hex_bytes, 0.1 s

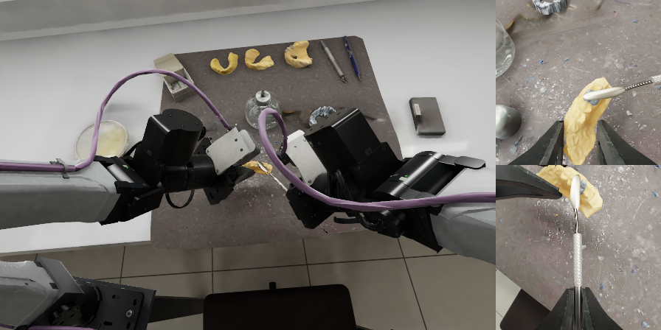R 47 483 167, -44 85 27, 77 22 59, 5. L -40 504 230, 68 65 34, 44 1 -90, 23. Camera 566, -6 90 42, 100 7 0

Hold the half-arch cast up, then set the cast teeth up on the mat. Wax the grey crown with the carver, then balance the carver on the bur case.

8138067DD7FF8097FEFFF800800800800800800FFF
